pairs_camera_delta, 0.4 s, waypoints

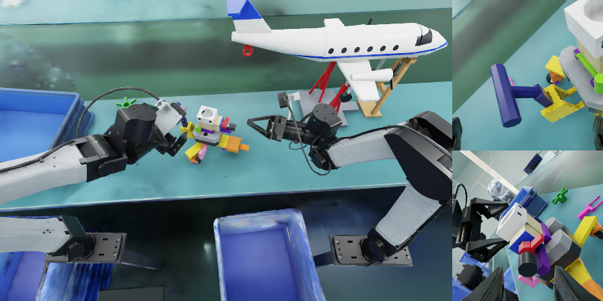R 77 -82 673, -96 -24 15, 20 -17 97, 38. L -156 -79 663, 30 -44 84, 75 66 8, 98. Camera 714, -1 -49 -87

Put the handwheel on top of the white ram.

R: position x=+0 y=+0 z=+0 rotation rx=-0.1 ry=+0.0 rz=+0.0 grip=+1 | L: position x=-55 y=-15 z=+33 rotation rx=-13.7 ry=-8.9 rz=+17.8 grip=+1
